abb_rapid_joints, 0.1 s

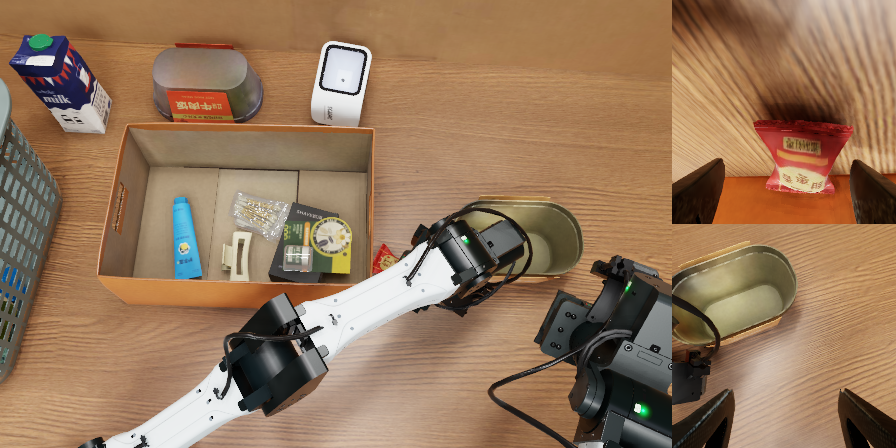R joints -21 53 52 -54 -1 -1, 234 -335 216, 54 -18 -82, -33 -94 -1, 60. L joints -56 157 145 -79 -24 60, 339 -138 37, 33 23 -91, -87 45 -20, 68. Camera 64 -44 923, 36 2 -93, 6 -100 0
T_ROB_R: MoveAbsJ [-20.5,53.4,52.0,-53.6,-1.4,-1.0], vmax, fine, tool0;
T_ROB_R: g_MoveTo 59.6;
T_ROB_L: MoveAbsJ [-56.2,156.7,145.2,-79.2,-24.1,60.1], vmax, fine, tool0;
T_ROB_L: g_MoveTo 67.9;

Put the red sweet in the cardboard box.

T_ROB_R: g_MoveTo 60.0;
T_ROB_L: MoveAbsJ [-56.0,159.5,146.7,-80.7,-26.0,61.3], vmax, fine, tool0;
T_ROB_L: g_MoveTo 68.1;
